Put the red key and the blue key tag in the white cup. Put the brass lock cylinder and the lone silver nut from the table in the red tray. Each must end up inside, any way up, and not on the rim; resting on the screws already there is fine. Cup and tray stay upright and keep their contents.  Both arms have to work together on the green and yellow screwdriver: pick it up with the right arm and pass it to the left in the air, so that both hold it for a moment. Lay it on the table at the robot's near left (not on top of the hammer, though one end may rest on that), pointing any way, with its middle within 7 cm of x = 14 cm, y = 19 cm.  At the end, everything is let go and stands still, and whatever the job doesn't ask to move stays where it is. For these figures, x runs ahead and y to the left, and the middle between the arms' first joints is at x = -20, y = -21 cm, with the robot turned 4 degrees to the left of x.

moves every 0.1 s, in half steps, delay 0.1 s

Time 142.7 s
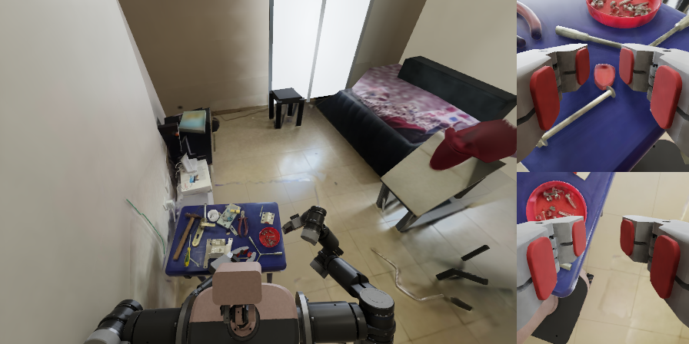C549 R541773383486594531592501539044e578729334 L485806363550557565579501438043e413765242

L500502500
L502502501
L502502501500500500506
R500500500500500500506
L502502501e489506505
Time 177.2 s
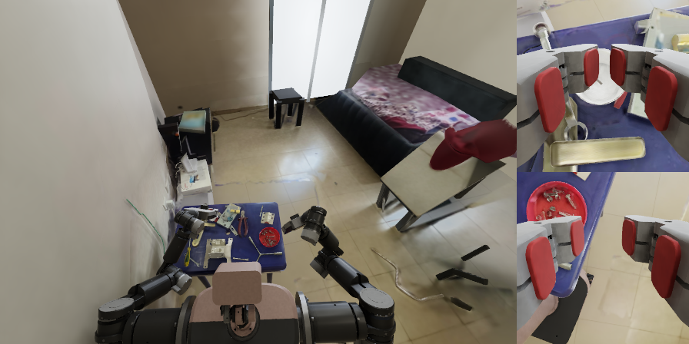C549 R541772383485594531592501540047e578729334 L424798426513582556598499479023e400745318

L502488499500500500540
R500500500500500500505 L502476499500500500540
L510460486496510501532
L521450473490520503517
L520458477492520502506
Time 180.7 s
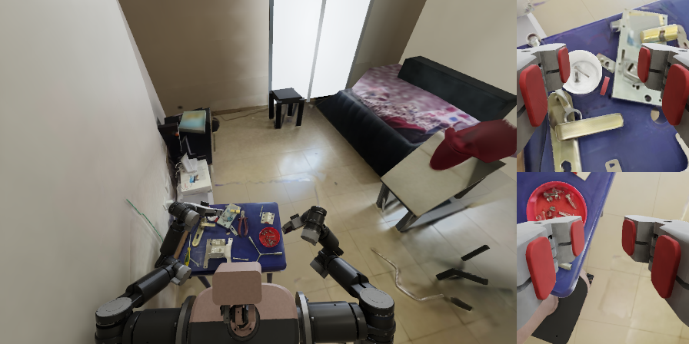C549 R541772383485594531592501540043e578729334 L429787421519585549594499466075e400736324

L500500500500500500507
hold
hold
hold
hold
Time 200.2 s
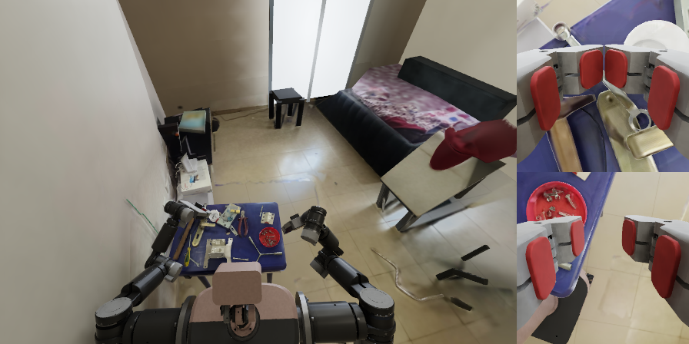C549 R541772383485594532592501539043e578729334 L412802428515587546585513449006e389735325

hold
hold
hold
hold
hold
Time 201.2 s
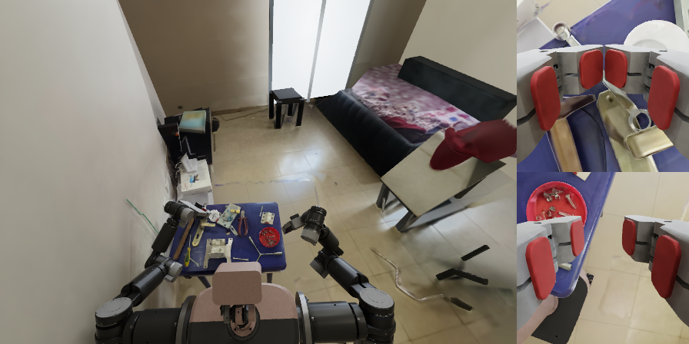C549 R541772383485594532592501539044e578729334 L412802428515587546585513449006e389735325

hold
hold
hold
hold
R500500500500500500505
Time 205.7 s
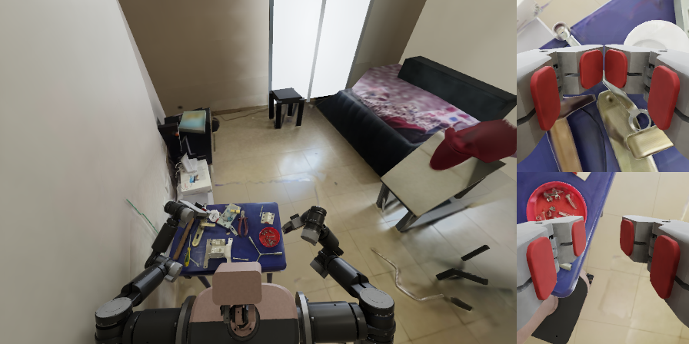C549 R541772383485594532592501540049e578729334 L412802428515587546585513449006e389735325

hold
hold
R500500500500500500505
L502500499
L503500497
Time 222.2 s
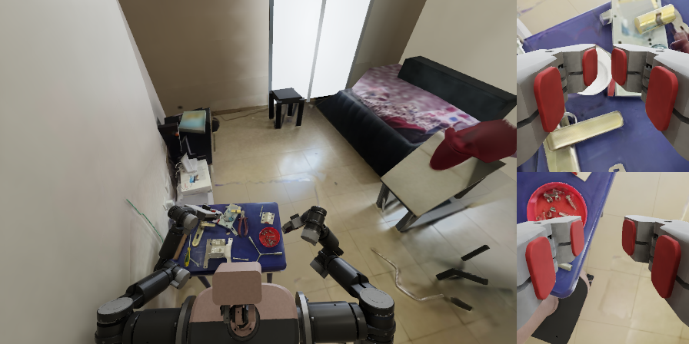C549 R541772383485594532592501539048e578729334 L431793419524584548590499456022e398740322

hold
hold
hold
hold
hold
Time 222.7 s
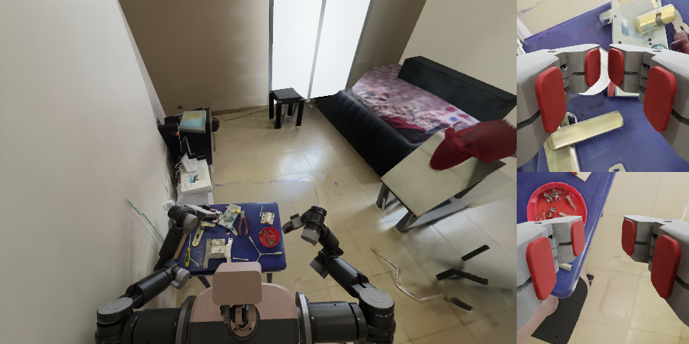C549 R541772383485594532592501539043e578729334 L431793419524584548590499456018e398740322

R498500501500500500505
hold
hold
L498500501500500500505
hold
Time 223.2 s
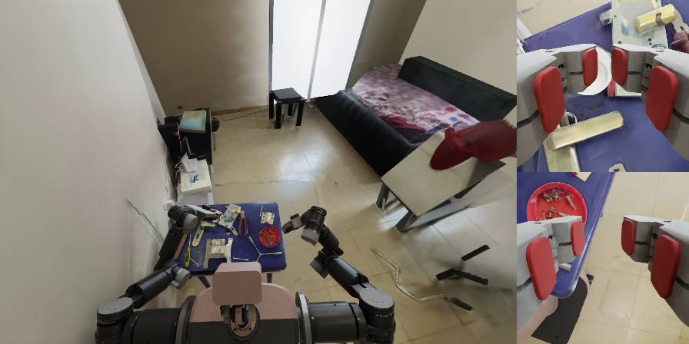C549 R541772383485594532592501539048e578729334 L432793419524584548590499456022e398740322

hold
hold
R500500500500500500505
hold
hold
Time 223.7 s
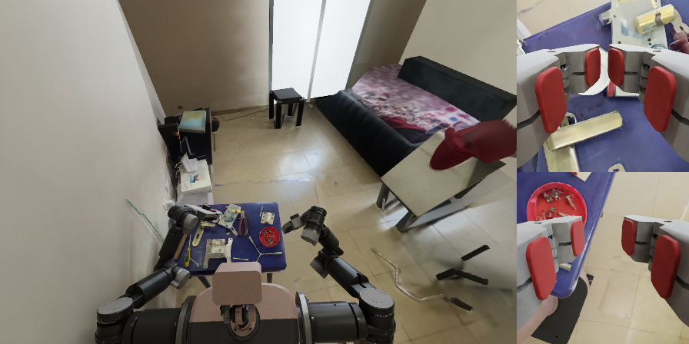C549 R541772383485594532592501539043e578729334 L432793419524584548590499456018e398740322

R500500500500500500505
hold
hold
L500500500500500500505
hold
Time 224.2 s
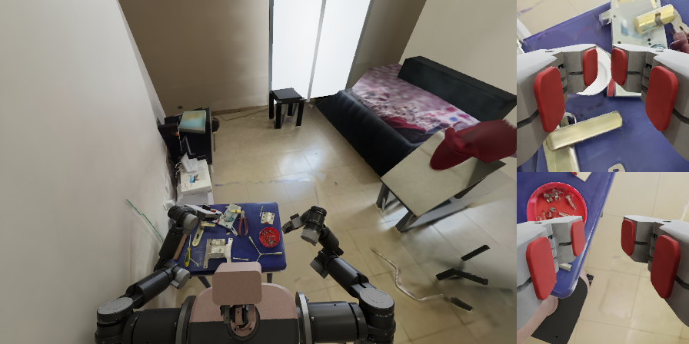C549 R541772383485594532592501539049e578729334 L432793419524584548590499456021e398740322

hold
hold
R500500500500500500505
hold
hold
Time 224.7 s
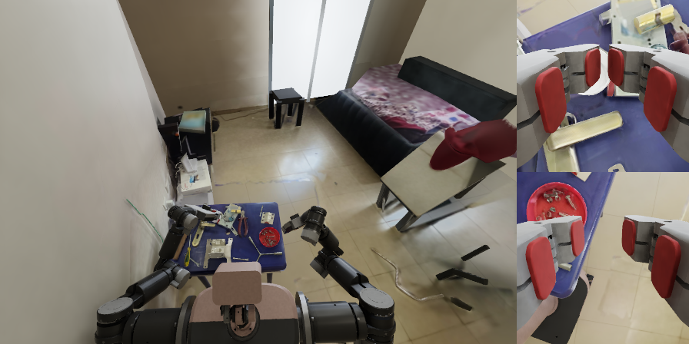C549 R541772383485594532592501539043e578729334 L432793419524584548590499456018e398740322

hold
hold
hold
L500500500500500500506
hold
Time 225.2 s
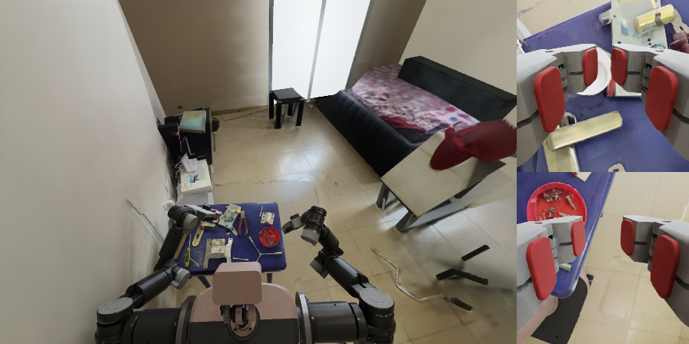C549 R541772383485594532592501539047e578729334 L432793419524584548590499456021e398740322

hold
L500500500500500500505
R500500500500500500505
hold
hold
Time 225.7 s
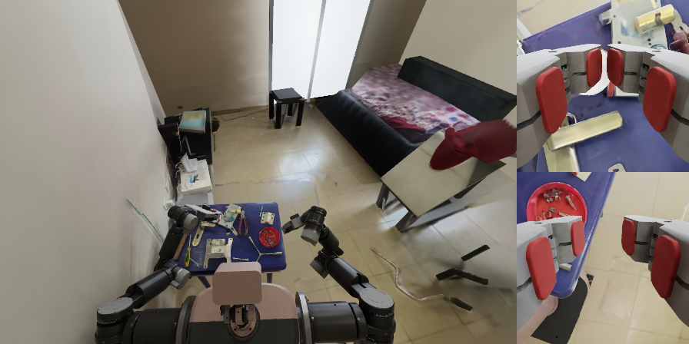C549 R541772383485594532592501539045e578729334 L432793419524584548590499456019e398740322

R500500500500500500505
hold
hold
hold
hold
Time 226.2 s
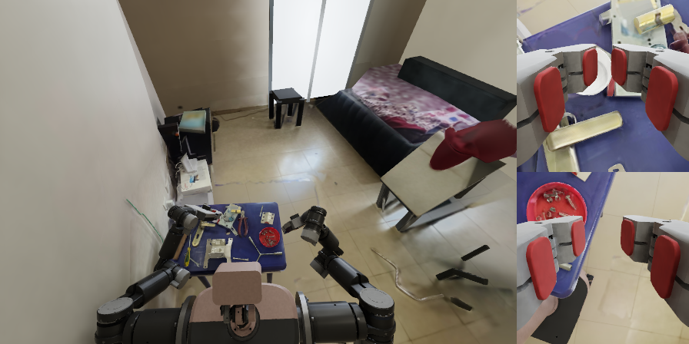C549 R541772383485594532592501539047e578729334 L432793419524584548590499456021e398740322

hold
hold
R500500500500500500505
hold
L500500500500500500505
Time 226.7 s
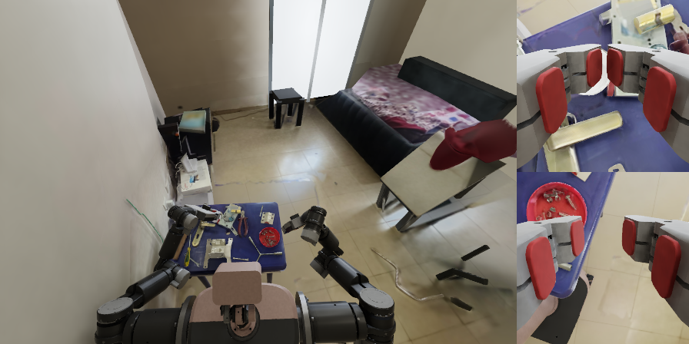C549 R541772383485594532592501539042e578729334 L432793419524584548590499456022e398740322

R500500500500500500505
hold
hold
hold
hold
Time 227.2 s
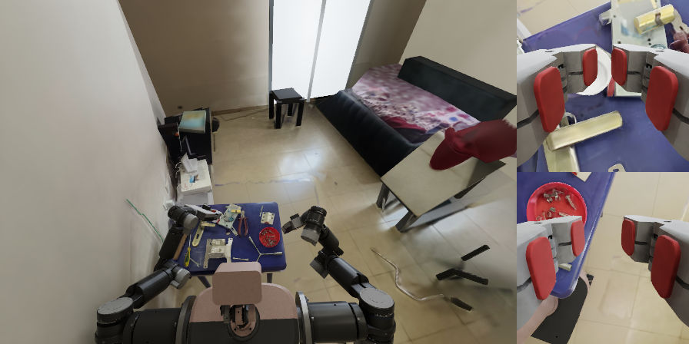C549 R541772383485594532592501539048e578729334 L432793419524584548590499456021e398740322

hold
hold
hold
hold
hold
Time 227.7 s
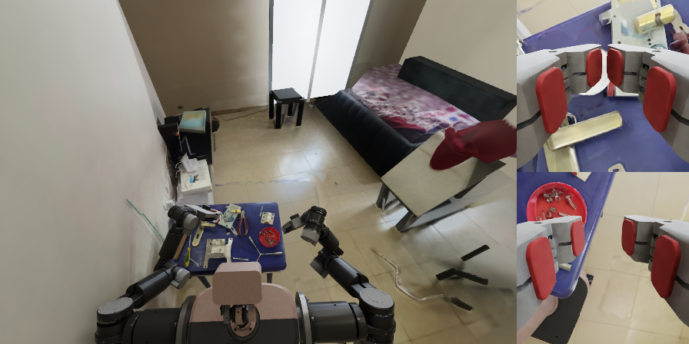C549 R541772383485594532592501539043e578729334 L432793419524584548590499456022e398740322

hold
hold
hold
hold
hold
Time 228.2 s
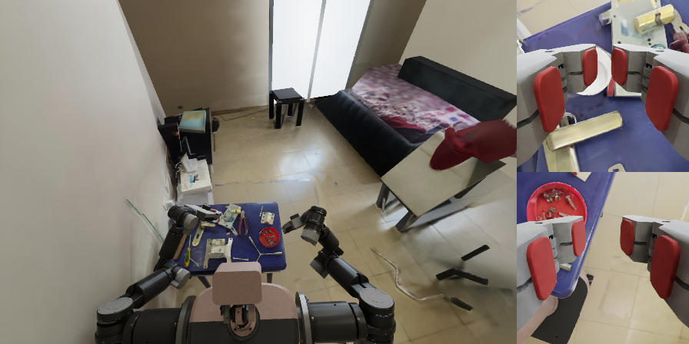C549 R541772383485594532592501539047e578729334 L432793419524584548590499456021e398741321

hold
L514500492506502498492
R500500500500500500505 L526500484511504495486
L537510476514504492506
L541514475514504492500
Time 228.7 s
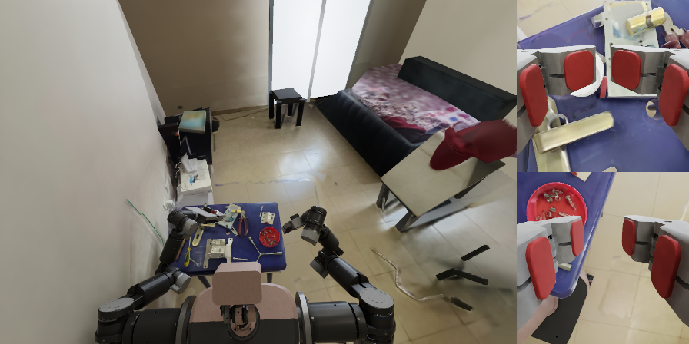C549 R541772383485594532592501539046e578729334 L435793417528581552589499455003e398746317

L526524482507504496507
L508530491
L499526498500500500507
L499522498500500500507
R500500500500500500506 L500520500
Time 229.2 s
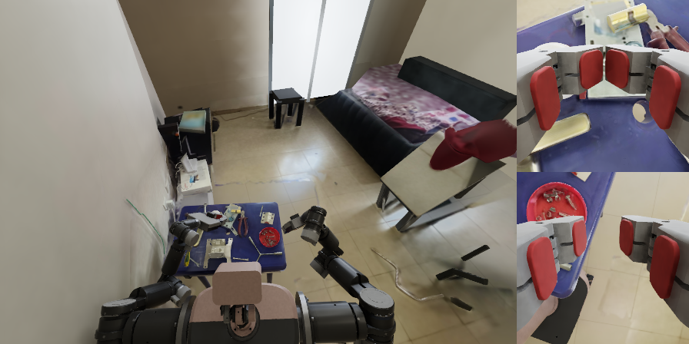C549 R541772383485594532592501539048e578729334 L440798415532576556588498453006e399754309

L500520500500500500505
L499512498500500500505
R500500500500500500505 L499504498
L500500500500500500506
hold
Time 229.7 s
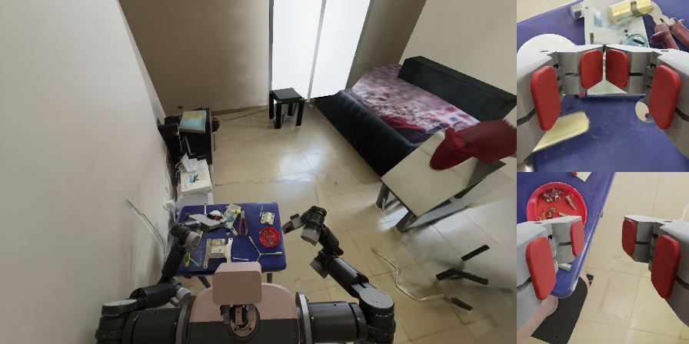C549 R541772383485594532592501539044e578729334 L440801414532577556588498453005e399755308

L500500500500500500505
hold
L500500500500500500507
L500500500500500500505
R500500500500500500505 L500500500500500500505
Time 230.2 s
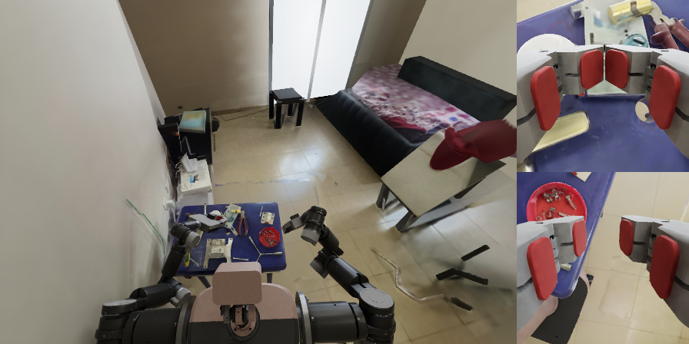C549 R541772383485594532592501539046e578729334 L440801414532577556588498453005e399755308

L500500500500500500506
L498500501500500500506
hold
L500500500500500500505
hold
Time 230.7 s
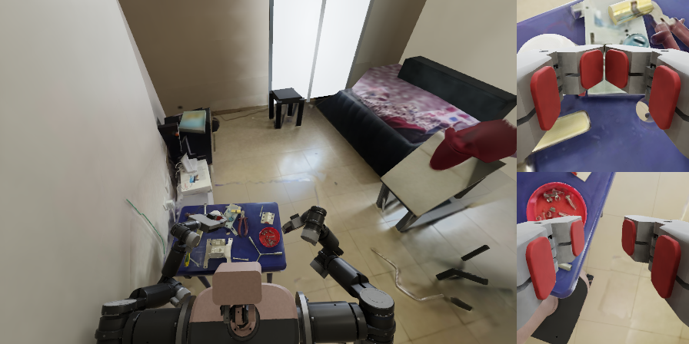C549 R541772383485594532592501539045e578729334 L440801414531577556588498453005e399755308

L500500500500500500506
R500500500500500500505 L500500500500500500506
L500500500500500500505
L500500500500500500505
L500500500500500500505
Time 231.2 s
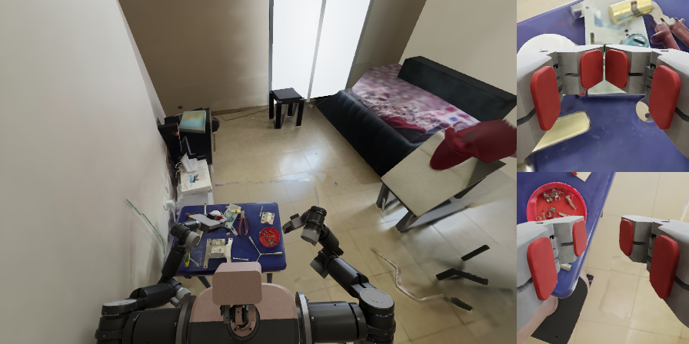C549 R541772383485594532592501539047e578729334 L440801414531577556588498453004e399755308

L500500500500500500506
hold
L500500500500500500507
R500500500500500500505
L500500500500500500505
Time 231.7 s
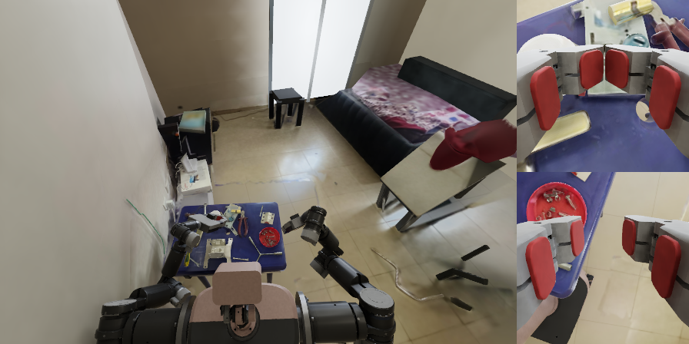C549 R541772383485594532592501539047e578729334 L440801414531577556588498453005e399755308

L500500500500500500505
R500500500500500500505 L500500500500500500506
L500500500500500500506
hold
L500500500500500500505
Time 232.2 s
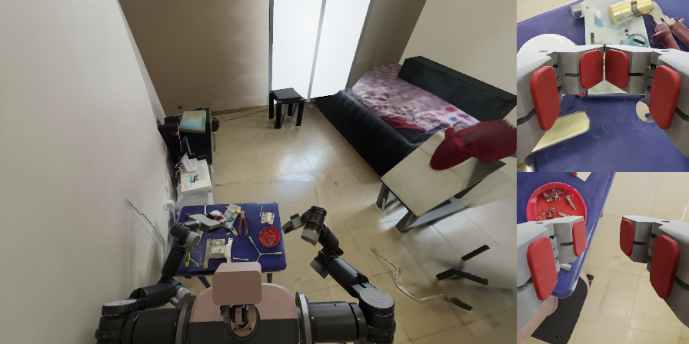C549 R541772383485594532592501539045e578729334 L440801414531577556588498453005e399755308

hold
L500500500500500500507
L500500500500500500506
hold
L500500500500500500505
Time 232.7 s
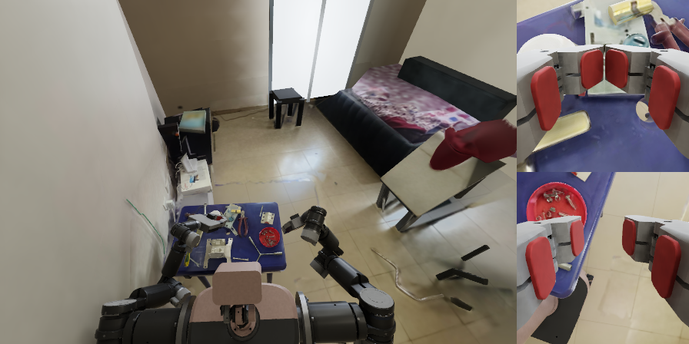C549 R541772383485594532592501539047e578729334 L440801414531577556588498453005e399755308

L500500500500500500505
L500500500500500500505
hold
hold
hold
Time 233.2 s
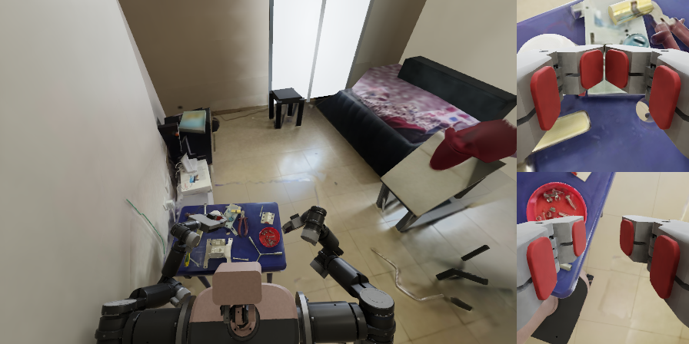C549 R541772383485594532592501539046e578729334 L440801414531577556588498453005e399755308

hold
hold
hold
R500500500500500500505
hold
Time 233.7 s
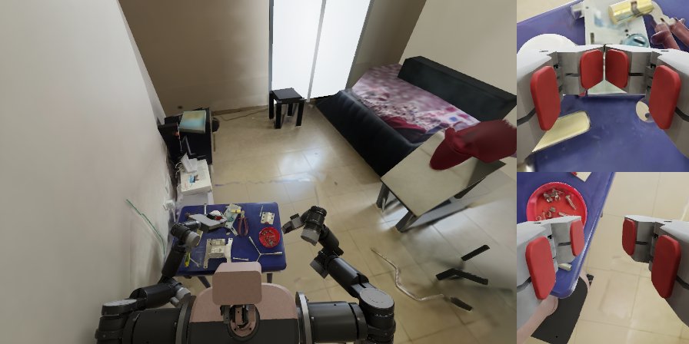C549 R541772383485594532592501539048e578729334 L440801414531577556588498453005e399755308

hold
hold
hold
hold
hold
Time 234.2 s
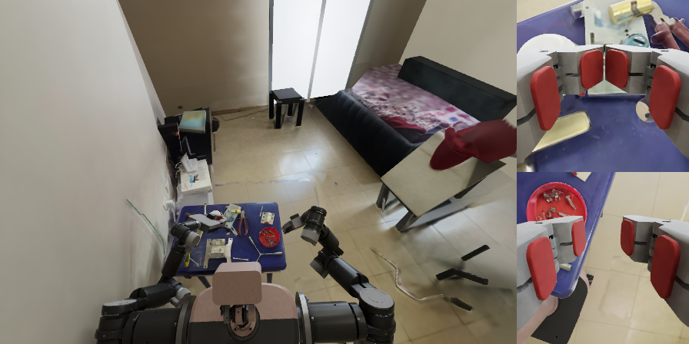C549 R541772383485594532592501539043e578729334 L440801414531577556588498453005e399755308

R500500500500500500505
hold
hold
R500500500500500500506
hold
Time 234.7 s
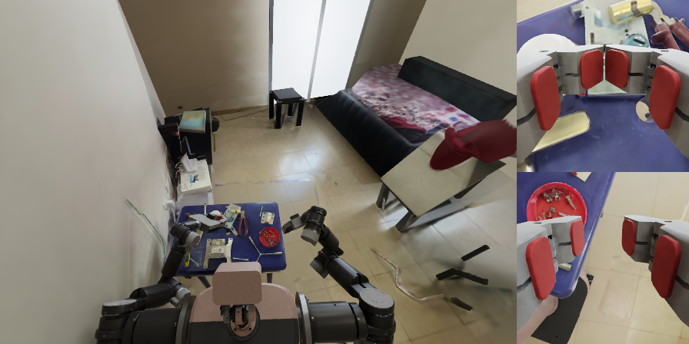C549 R541772383485594532592501539048e578729334 L440801414531577556588498453005e399755308

hold
hold
hold
hold
hold
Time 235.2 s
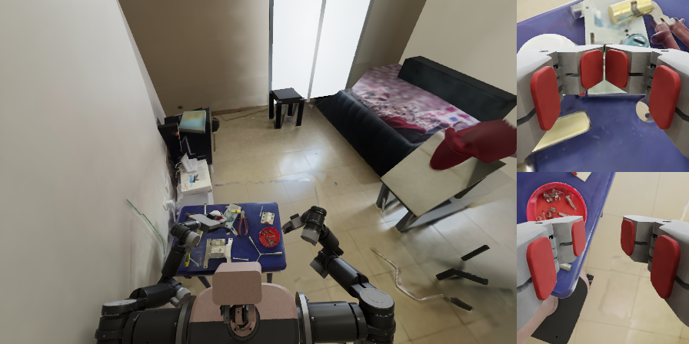C549 R541772383485594532592501539044e578729334 L440801414531577556588498453005e399755308

R500500500500500500505 L499500502
hold
L497500503
L495500504
L495500504
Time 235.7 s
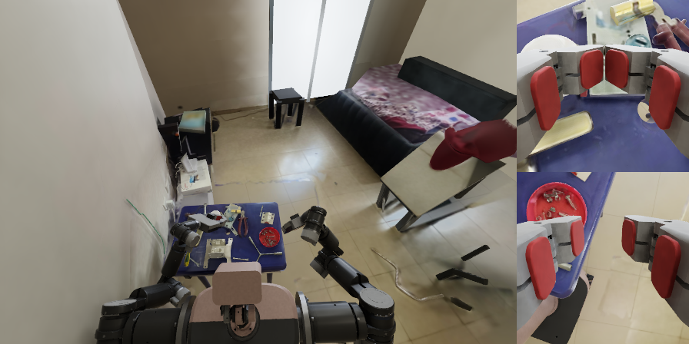C549 R541772383485594532592501539048e578729334 L439801415531577556588498453005e399755308

L497500503
L497500503
L497500503
L495500504
L495500504
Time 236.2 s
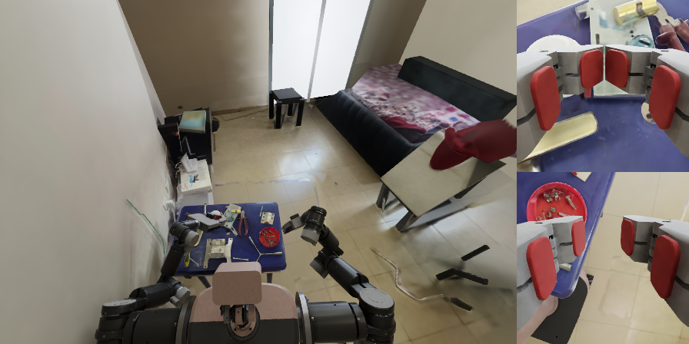C549 R541772383485594532592501539044e578729334 L439801416531577556588498453005e398755308

R500500500500500500505 L495500504
L497500503
L497500503
L497500503
L495500504
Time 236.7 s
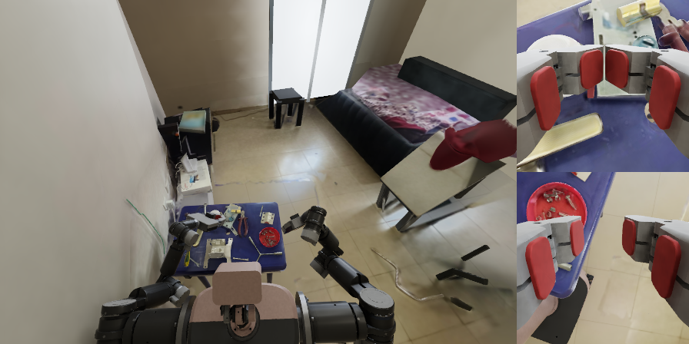C549 R541772383485594532592501539048e578729334 L438801416531577556588498453005e397754309

L495500504
L497500503
L497500503
L495500506
L497500503
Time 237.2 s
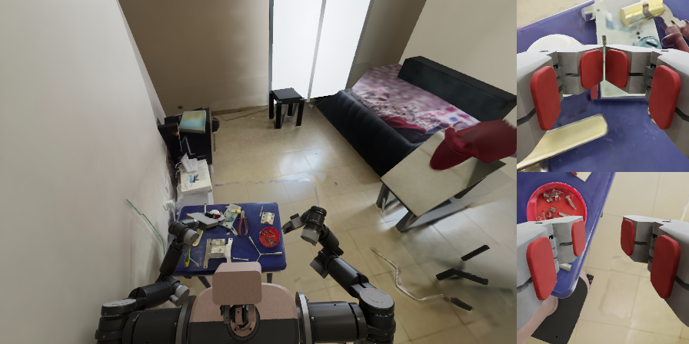C549 R541772383485594532592501539045e578729334 L437801417531577556588498453005e397754309

L497500503
L497500503
L495500504
R500500500500500500505 L495498504
L495498504
